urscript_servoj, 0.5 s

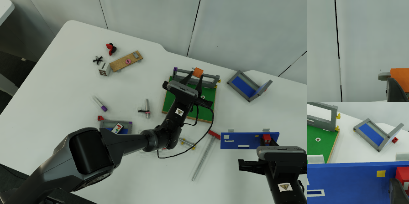R joints 10 76 -27 20 -16 -34, 357 -254 210, 86 10 -50, 25 -94 24, 16. L joints -44 142 -87 -39 -62 24, 521 -30 175, 98 -17 5, -17 -98 1, 28. Camera 164 -1 733, 38 13 -92, 31 -95 0
servoj([0.1699, 1.3220, -0.4774, 0.3560, -0.2805, -0.6000]) # right
rq_move(214) # right
servoj([-0.7688, 2.4839, -1.5245, -0.6867, -1.0891, 0.4130]) # left
rq_move(185) # left

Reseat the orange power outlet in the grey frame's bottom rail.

rq_move(255) # right
servoj([-0.8532, 2.5921, -1.7256, -1.1659, -0.9943, 0.7157]) # left
rq_move(255) # left
